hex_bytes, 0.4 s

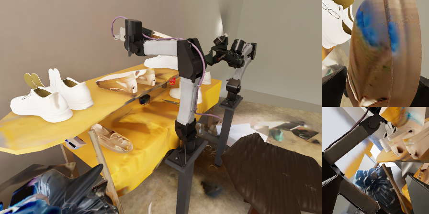R 245 188 945, -92 -37 -15, -38 68 63, 86. L -52 130 987, 26 -5 97, 25 -96 -11, 70. Camera 615, 0 47 88, 100 0 0

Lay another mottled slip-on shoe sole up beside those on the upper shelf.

A457639646266EC45D0008617D18E68CE87B6A8A9E
